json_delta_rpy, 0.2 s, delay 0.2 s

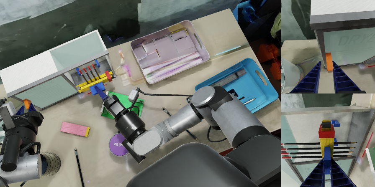R 463 3 123, 99 9 -9, -9 1 -100, 12. L 527 249 160, 80 -18 -58, -22 -98 0, 28. Camera 172 -11 982, 21 -13 -97, -53 -85 0

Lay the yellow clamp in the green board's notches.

{"right": {"position": {"x": -7.3, "y": -4.7, "z": 21.0}, "rotation": {"roll": -0.6, "pitch": 3.5, "yaw": 0.3}, "grip": 0.00}, "left": {"position": {"x": -1.0, "y": -2.8, "z": 0.4}, "rotation": {"roll": -0.1, "pitch": 0.0, "yaw": -0.1}, "grip": 0.26}}
